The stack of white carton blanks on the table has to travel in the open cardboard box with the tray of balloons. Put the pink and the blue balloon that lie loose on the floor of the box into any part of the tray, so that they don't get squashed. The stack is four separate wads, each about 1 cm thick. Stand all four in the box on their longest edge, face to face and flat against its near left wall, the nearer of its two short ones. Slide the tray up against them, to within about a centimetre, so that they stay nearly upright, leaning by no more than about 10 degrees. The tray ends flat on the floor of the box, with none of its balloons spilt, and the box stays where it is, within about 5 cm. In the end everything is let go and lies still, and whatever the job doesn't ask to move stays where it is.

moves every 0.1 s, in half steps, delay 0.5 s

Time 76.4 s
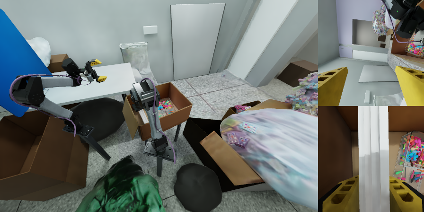C548 R458687409495593537589487545035 L405600422599494511507599490092

R507510493498502499518
R506510492497500498513
R506508492
R505508489494498498500
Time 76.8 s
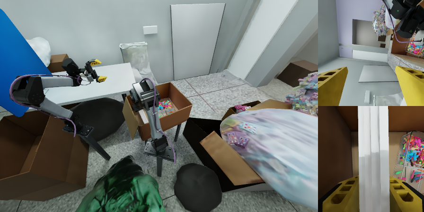C548 R458687409495593538589487544035 L405600422599494511507599490092

R505508489494498498500
R508500484491500496500
R512494479489498495500
R512472475487498494500
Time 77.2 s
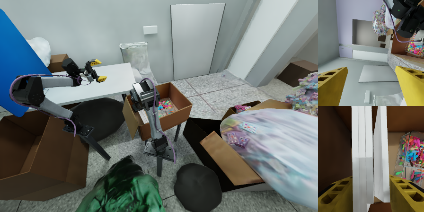C548 R458687410495592539589486543052 L405600422599494511507599490092

R511450476487498494500
R510414485491496496500
R508382498
R523372516499494504500
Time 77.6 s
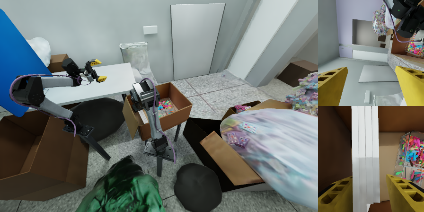C548 R459687409495592539589486543052 L405600422599494511507599490092

R541380521499492504500
R584420523488496504500
R607452520481498504500
R625486512469502506500
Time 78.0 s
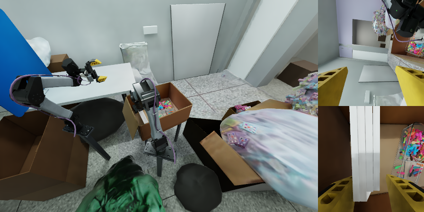C548 R460685406499595532589486544052 L405600422599494511507599490092

R629510505462504506500
R628538500457504507496
R627554494452506506500
R620558494456506509494
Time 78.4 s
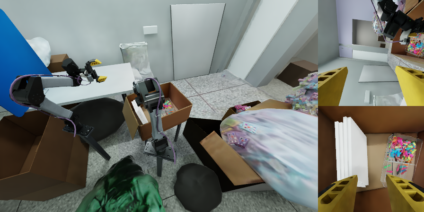C548 R469671413500594534590485541052 L405600422599494511507599490092

R611552503461508507500
R583556506472504510495
R560562507479502510500
R527564496484500509500
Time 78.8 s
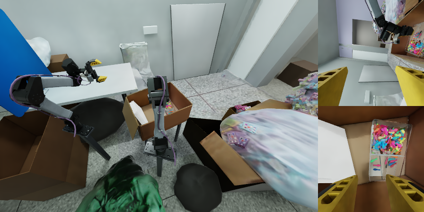C548 R495674418503598521594490533050 L405600422599494511507599490092

R507562497489498509500
R492544494493496510500
R489532498496496509500
R487516498499496509500
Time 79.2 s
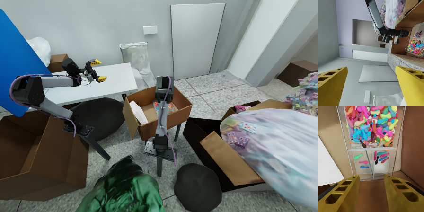C548 R516685422505600506597494525043 L405600422599494511507599490092

R486510495499496509500
R488508492496496509500
R488506489496496509500
R488506489494496508500
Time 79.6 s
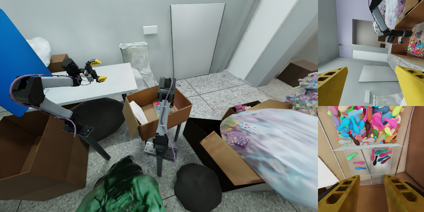C548 R519695421504600499597496523043 L405600422599494511507599490092

R485506490494496508500
R488506489494496508500
R490504490494496508500
R494502491497498505500
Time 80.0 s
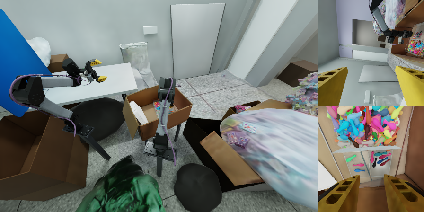C548 R519696422504600500597496523043 L405600422599494511507599490092

R496500492
R498498492
R498498492
R500498493
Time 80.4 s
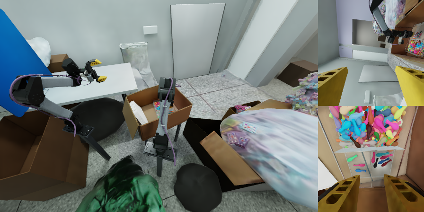C548 R518696421502600500597498525043 L405600422599494511507599490092

R500498493
R501498496
hold
hold
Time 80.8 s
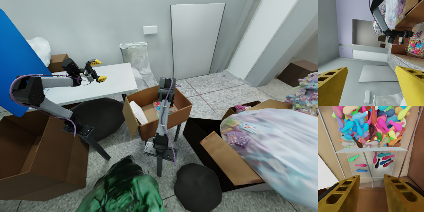C548 R517697421500600500597500526043 L405600422599494511507599490092

hold
hold
R501496503
R501496503
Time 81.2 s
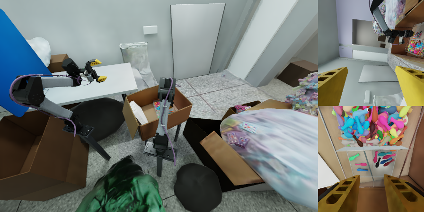C548 R517697420500600498597500526043 L405600422599494511507599490092

R502496501
R502496501
R502496501
R501496503
R502512511
R505526518506498499500
R507556522506498499500
R509584523508498498500
R505600518506498499500
R505598513
R505574513506500499500
R504556512506500499500
R504536515
R504526515
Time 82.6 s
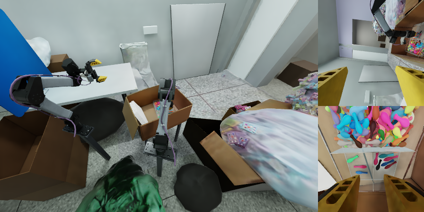C548 R517703420500600498597501526043 L405600422599494511507599490092

R505522513
R505522511
R504520508
R503512507
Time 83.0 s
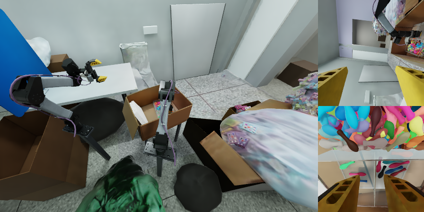C548 R517712419500600496597501526043 L405600422599494511507599490092

R504504505
R503500502
R503498502
hold
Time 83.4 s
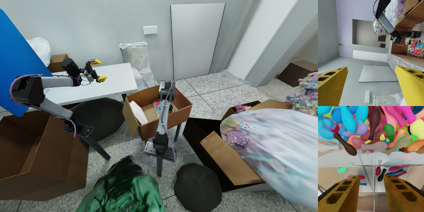C548 R517714420500600498597501526043 L405600422599494511507599490092

hold
hold
hold
R500498500497500501460
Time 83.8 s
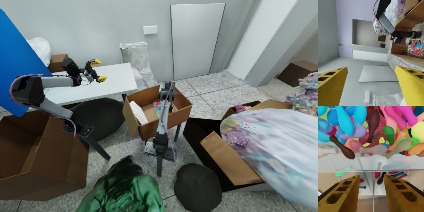C548 R518715421500600499597500526043 L405600422599494511507599490092

R500498500497500501460
R500498500497500501482
hold
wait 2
R491498496500496500499
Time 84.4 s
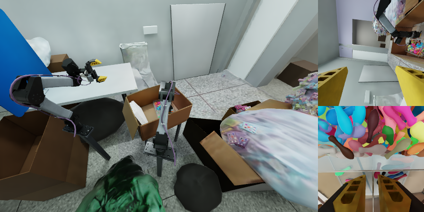C548 R518716421500600499597500526010 L405600422599494511507599490092

R483498493502494501499
R462496484503486499499
R445496475503482499499
R419494459502474501499
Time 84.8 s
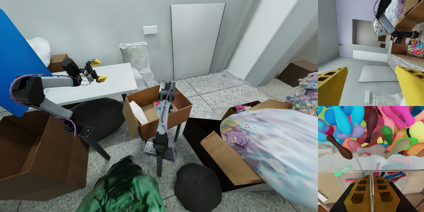C548 R518716421500600499597500526002 L405600422599494511507599490092

R397492452500468500499
R396492451500470500499
R403490454502474501499
R422490462502482501499
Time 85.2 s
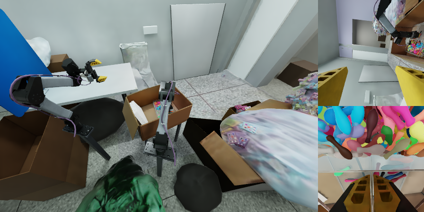C548 R517716421501600499596500527002 L405600422599494511507599490092

R435490468503488502499
R440488474503494502499
R443488473503496502499
R441488472
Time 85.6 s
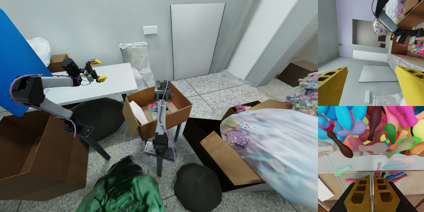C548 R505716414501600498592500538002 L405600422599494511507599490092

R441488472
R441488472
R435488471504498505499
R431490470504496505499
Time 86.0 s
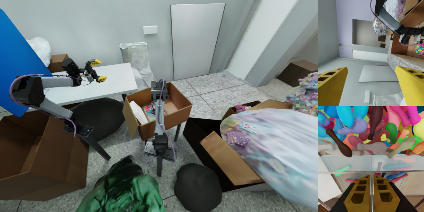C548 R497716410502600497590500543002 L405600422599494511507599490092

R429490469504494505499
R429490469504494505499
R429490469503494507499
R429490469503494507499
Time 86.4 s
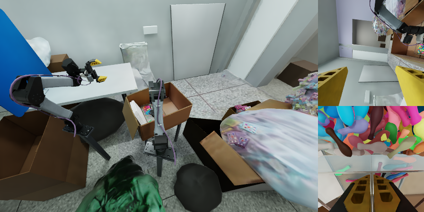C548 R493716407503600497591499542002 L405600422599494511507599490092

R430490467503494507499
R435490468503494507499
R438490470503494507499
R448490474503492507499
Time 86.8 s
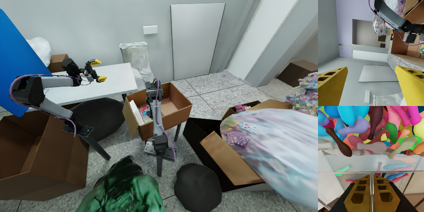C548 R487715404504600497591498542002 L405600422599494511507599490092

R455490477503492507499
R460490478503492507499
R459490479503492507499
R460490478502492508499
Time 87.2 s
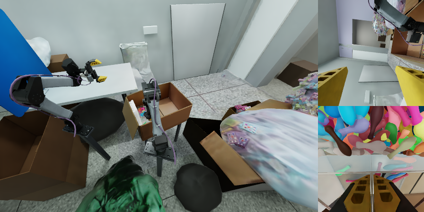C548 R481715401504600497591498542002 L405600422599494511507599490092

R461490479502492508499
R461490479502492508499
R461490479502492508499
R461490479502492508499
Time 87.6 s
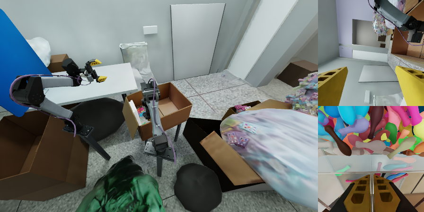C548 R479715401504600497591497542002 L405600422599494511507599490092

R461490479502492508499
R475494488502492508499
R491496496502492508499
R491496496502492508535
R489494495502492508535
R489494495503494507522
R491494496504496505500
R491494496504498505500
R491494496
R495486497503498502500
R496474502503498502500
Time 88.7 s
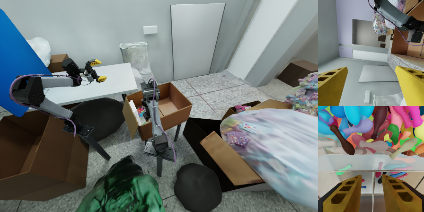C548 R479715401503600497590499544035 L405600422599494511507599490092

R498450503502498501500
R499430502
R506406494497498501500
R512392486494498498500
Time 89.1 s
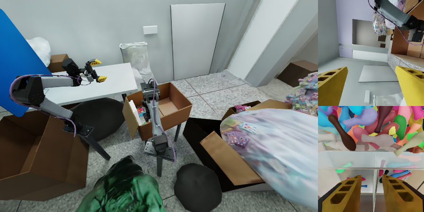C548 R479716398502600495589500545036 L405600422599494511507599490092

R520378477489498498500
R527366477488498497500
R538350480489500498500
R543338479491500499500
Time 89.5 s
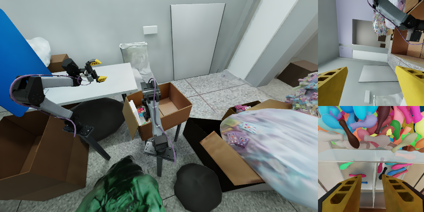C548 R479711399501600496589500546036 L405600422599494511507599490092

R546334475492500497500
R544334474492498497500
R538352480494500498527
R536368483496500499527
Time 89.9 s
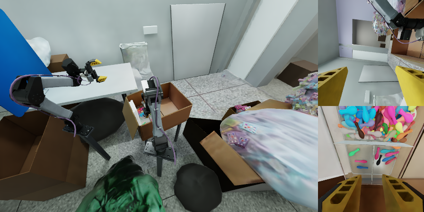C548 R480695398502600495588501547036 L405600422599494511507599490092

R528402487498500499540
R521424495503502499531
R512450493500500500517
R507464493
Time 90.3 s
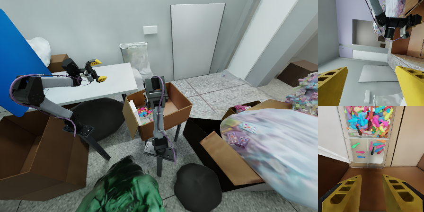C548 R486671399501600497588501547043 L405600422599494511507599490092

R506470494
R504474493
R505474496
R504474498
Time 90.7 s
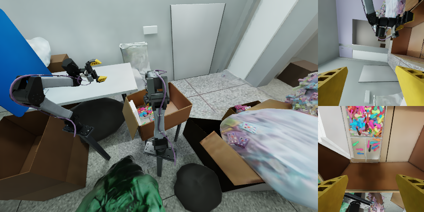C548 R490658400500600498589501546091 L405600422599494511507599490092

R504478498
R502484497
R501490498
R500496500
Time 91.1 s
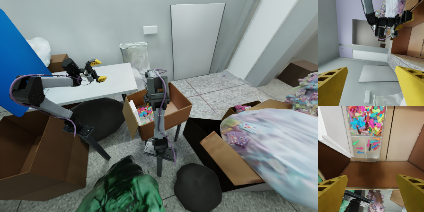C548 R490657400501600497588501547092 L405600422599494511507599490092

hold
hold
hold
hold
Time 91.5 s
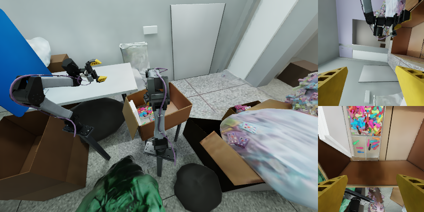C548 R490654400500600498589501546092 L405600422599494511507599490092

hold
hold
hold
hold
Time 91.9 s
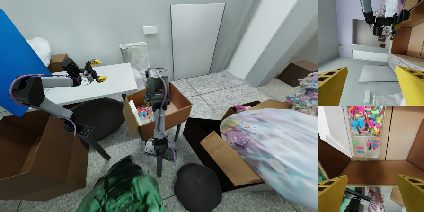C548 R490654400500600498589501546092 L405600422599494511507599490092

hold
hold
hold
hold
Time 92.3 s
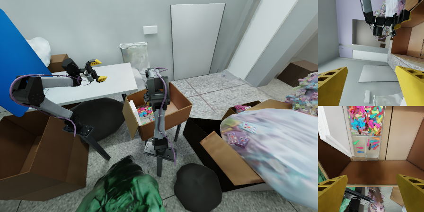C548 R490654400500600498589501546092 L405600422599494511507599490092

hold
hold
hold
hold
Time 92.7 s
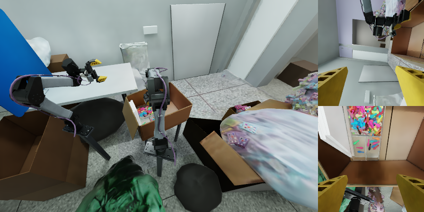C548 R490654400500600498589501546092 L405600422599494511507599490092

done
